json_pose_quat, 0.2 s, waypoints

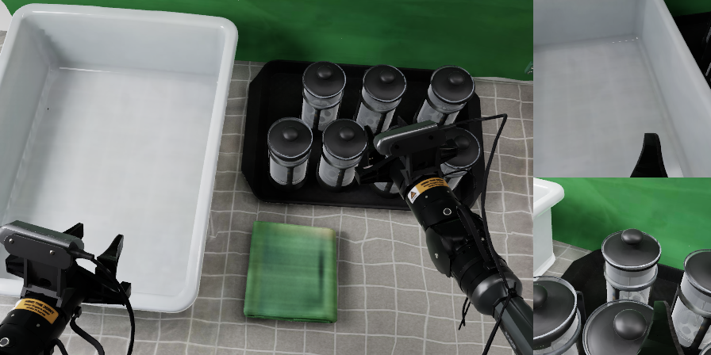R 467 -118 221, 88 33 -35, 37 -93 4, 46. L 244 250 289, 84 -16 -51, -20 -98 -1, 46. Camera 14 21 1014, 42 3 -91, 8 -100 0
{"right": {"position": [0.467, -0.118, 0.221], "rotation": [0.089, -0.805, -0.165, -0.563], "gripper": 0.046}, "left": {"position": [0.244, 0.250, 0.289], "rotation": [0.046, 0.866, -0.087, 0.491], "gripper": 0.046}}

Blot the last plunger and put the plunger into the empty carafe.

{"right": {"position": [0.455, -0.156, 0.236], "rotation": [0.068, -0.815, -0.140, -0.558], "gripper": 0.047}, "left": {"position": [0.244, 0.250, 0.290], "rotation": [0.046, 0.866, -0.086, 0.491], "gripper": 0.047}}
